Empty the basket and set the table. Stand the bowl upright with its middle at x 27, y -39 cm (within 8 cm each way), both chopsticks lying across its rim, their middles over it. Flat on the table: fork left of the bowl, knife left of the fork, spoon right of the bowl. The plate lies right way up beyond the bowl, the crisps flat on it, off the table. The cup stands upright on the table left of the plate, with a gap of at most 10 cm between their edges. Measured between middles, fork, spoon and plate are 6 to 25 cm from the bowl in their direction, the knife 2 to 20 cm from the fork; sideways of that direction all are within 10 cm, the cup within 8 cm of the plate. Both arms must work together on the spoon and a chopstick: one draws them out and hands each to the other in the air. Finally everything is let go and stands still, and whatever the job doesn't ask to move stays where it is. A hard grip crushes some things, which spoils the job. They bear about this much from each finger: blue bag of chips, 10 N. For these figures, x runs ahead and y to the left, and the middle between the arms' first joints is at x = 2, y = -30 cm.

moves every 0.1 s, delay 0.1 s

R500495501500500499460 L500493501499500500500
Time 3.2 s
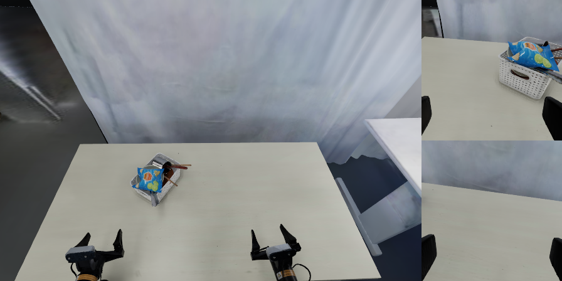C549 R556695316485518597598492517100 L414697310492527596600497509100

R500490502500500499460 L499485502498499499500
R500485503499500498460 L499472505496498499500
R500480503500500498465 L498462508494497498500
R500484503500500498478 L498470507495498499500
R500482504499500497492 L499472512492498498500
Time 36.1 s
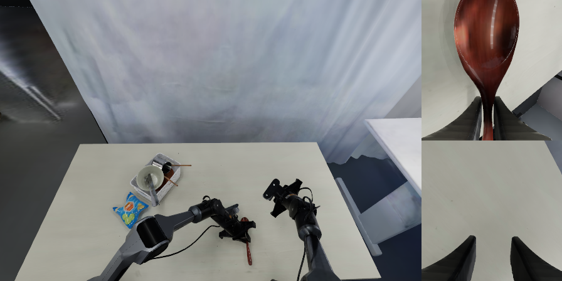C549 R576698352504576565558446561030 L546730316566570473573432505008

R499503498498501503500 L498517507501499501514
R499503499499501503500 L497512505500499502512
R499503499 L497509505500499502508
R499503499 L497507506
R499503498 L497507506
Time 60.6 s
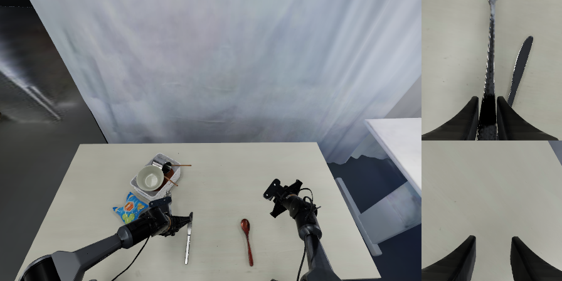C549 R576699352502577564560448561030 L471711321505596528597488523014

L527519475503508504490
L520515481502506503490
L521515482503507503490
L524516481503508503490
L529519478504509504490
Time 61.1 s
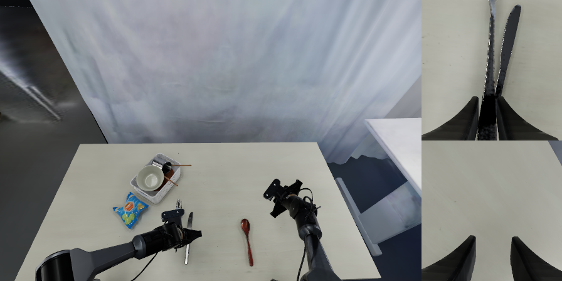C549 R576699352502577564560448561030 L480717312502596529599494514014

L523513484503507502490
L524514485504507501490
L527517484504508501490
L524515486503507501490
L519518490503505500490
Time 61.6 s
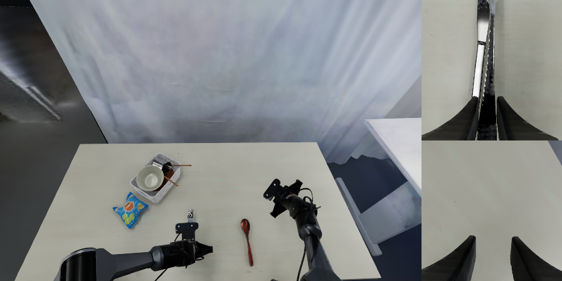C549 R576699352502577564560448561030 L489725305499595531600499504014

L514522494503504500490
L510525497502503499490
L506526498
L502523499
L501521499
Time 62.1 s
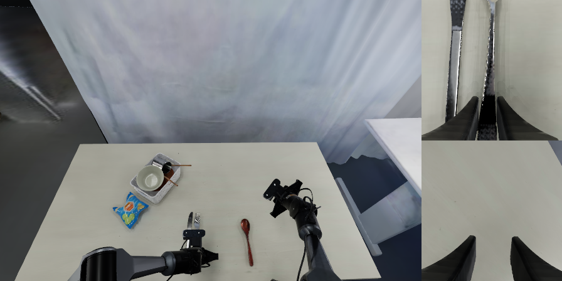C549 R576699352502577564560448561030 L494734303500595532600500500014

L501513498501501500515
L500507498501501500515
L498505497501501501511
L498503498
L498503498
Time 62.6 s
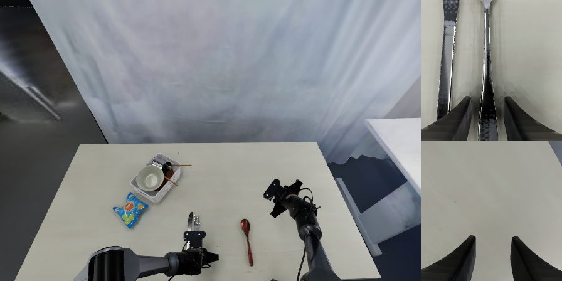C549 R576699352502577564560448561030 L495738303500594533600499501027

L498502498
L498494498
L498485498
L497471499501503500500
L497458501501505500500
L491458510501511502493
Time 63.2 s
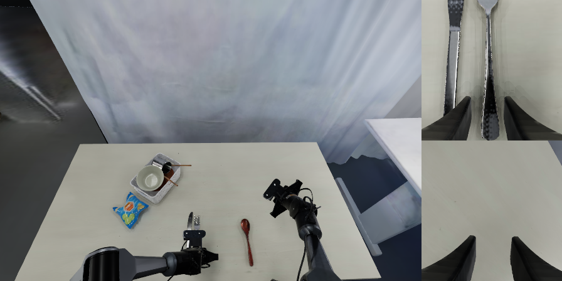C549 R576699352502577564560448561030 L494733303501594533600500499027

L485462517501516504493
L479472525502520506500
L477479527502523506500
L477484528502524506500
L475487527502525507500
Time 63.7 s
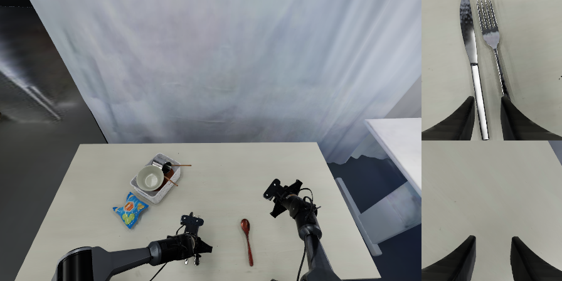C549 R576699352502577564560448561030 L488720311503594534597505475021

L475488526502525507500
L476488526502525507500
L477487526502525506500
L478487527502525506500
L478486528502525505500
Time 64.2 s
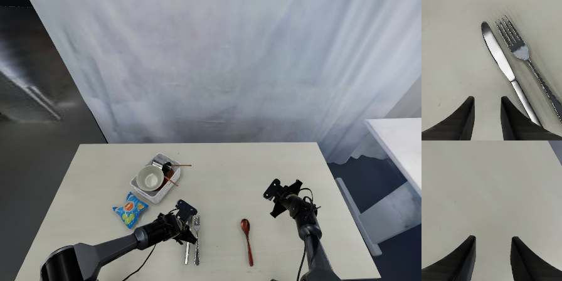C549 R576699352502577564560448561030 L476716322504595532582515445021

L479485530502524505500
L478485532503522504500
L476487533503520504500
L480490526502515503500
L480492527502511502500
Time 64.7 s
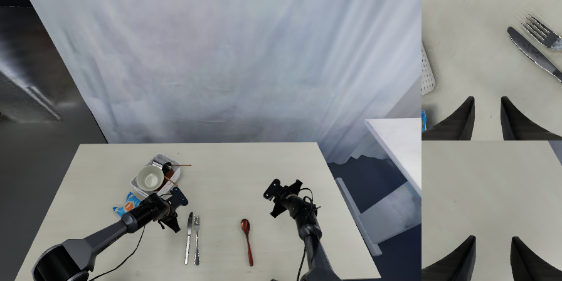C549 R576699352502577564560448561030 L466712334507595531560521423021

L478495529501508502500
L482498523500505501500
L481500524500503501500
L479501527
L483501521
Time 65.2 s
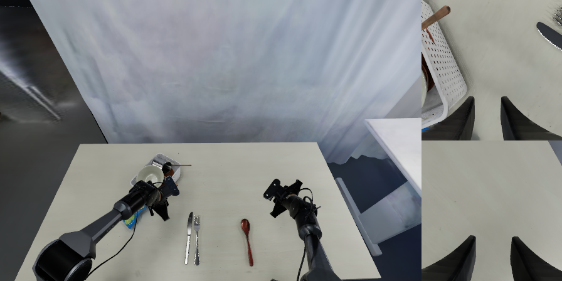C549 R576699352502577564560448561030 L457710344509595531552522418021

L483500522
L483500522
L483500521
L485501519
L488501516
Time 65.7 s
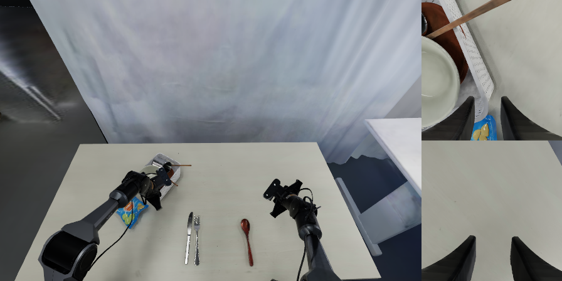C549 R576699352502577564560448561030 L449711354509595531552522418021

L490500513
L491500510
L493500508
L496500506
L496500505501500500500
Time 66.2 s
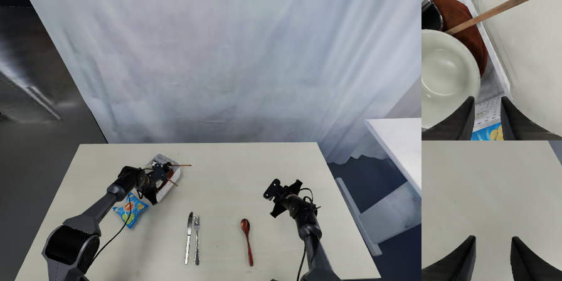C549 R576699352502577564560448561030 L444711359509595531552522418021

L496500506
L495500507
L495500508
L497499505
L499499503
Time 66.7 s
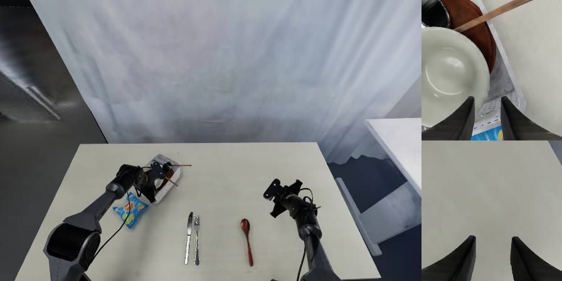C549 R576699352502577564560448561030 L442711361509595531552522417021

hold
hold
L502507503
L503515505
L504523509500501500500
L505529510
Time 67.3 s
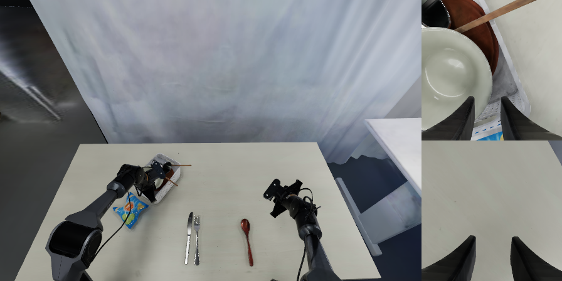C549 R576699352502577564560448561030 L442714362509595531552522417021

L505529508
L505525506
L504520505
L504517504
L503511502501500500479
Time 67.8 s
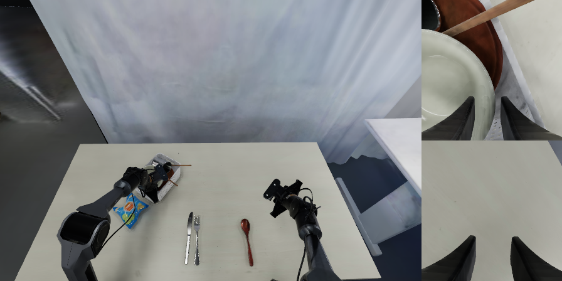C549 R576699352502577564560448561030 L443724366509595531551522417021

L503507500501500500479
L502503499501500500492
L501504498500500500492
L501504498500500500492
L501497498
L502490498
L502482498
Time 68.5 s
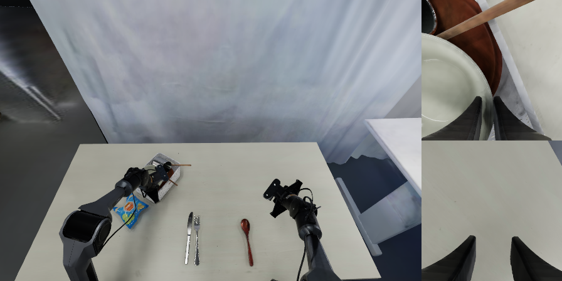C549 R576699352502577564560448561030 L443725366509595531551523417008

L501476498
L500471496500500500495
L500468496
L500459494
L501448495
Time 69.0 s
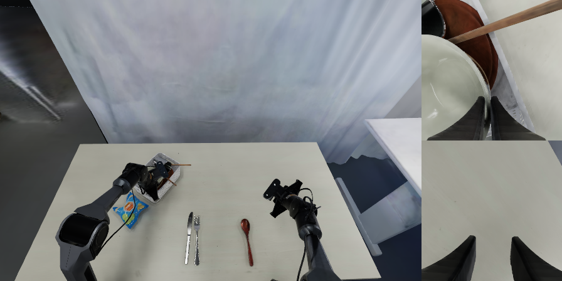C549 R576699352502577564560448561030 L444717365509595528550520416003

L501443497503499499497
L501443497504499499498
L500454498504499500498
L499464498503499500498
L500476500503500500498
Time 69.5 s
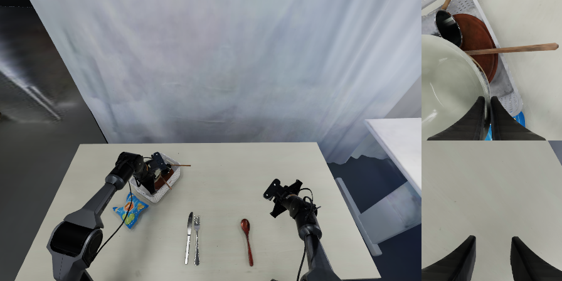C549 R576699352502577564560448561030 L444700363510596528551520416003

L500483500504500500498
L500487502504500500498
L500488502504500500498
L500488502504500500498
L499488503504500500498
L500488503505500500498
L500488503505500500498
L500488503505500500498
L500488503505500500498
L500489503504500500498
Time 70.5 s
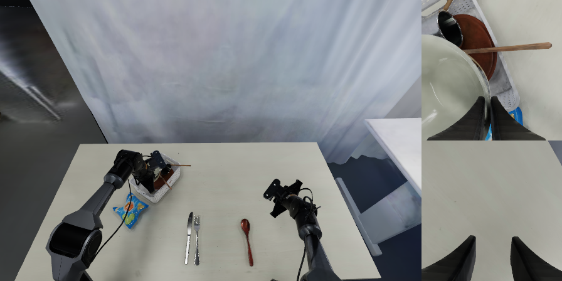C549 R576699352502577564560448561030 L444697362510596527551519416003

L500491503504500500498
L500494503
L500495503
L500496503
L500496503
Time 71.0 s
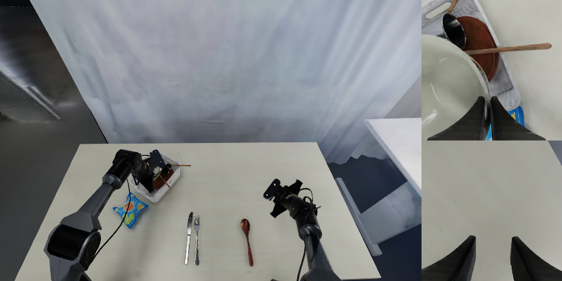C549 R576699352502577564560448561030 L444695363510595529550521416003

L500497502
L500498502
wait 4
L506498494
L511497487501501500498
L519496476501504501498
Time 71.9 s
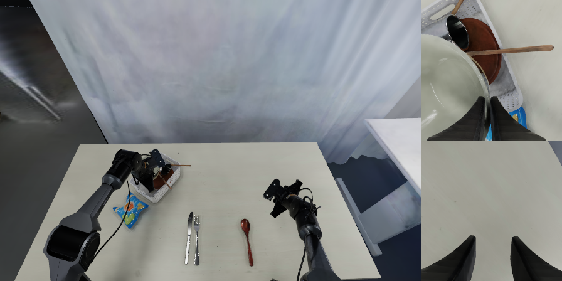C549 R576699352502577564560448561030 L444694363509595531551522417003

L524497468500505502498
L523498468500505502498
L523498467500505502498
L523498466500505502498
L524498465500505502498
